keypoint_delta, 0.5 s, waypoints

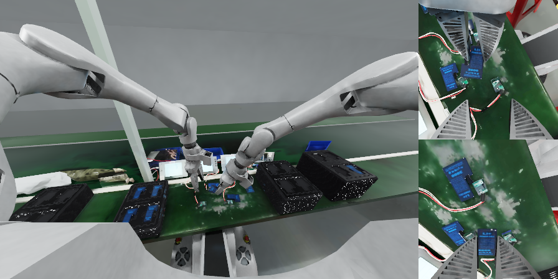R 49 562 438, -35 92 16, -41 0 -91, 30. L -54 515 440, 13 99 -3, -28 1 -96, 68. Base. Camera 654, 0 48 88, 100 0 0

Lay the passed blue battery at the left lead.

R500500500499501494504500505 L547525533517495494532495479 B500500500
